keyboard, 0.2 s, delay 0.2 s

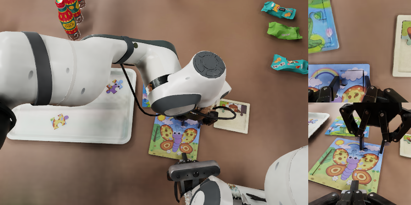R 80 841 204, -8 64 76, 99 1 10, 0. L 106 840 318, 0 100 0, 98 0 -18, 47. Camera 861, -1 91 42, 100 1 0

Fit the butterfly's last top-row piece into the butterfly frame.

L> a18 r10 w4 x3
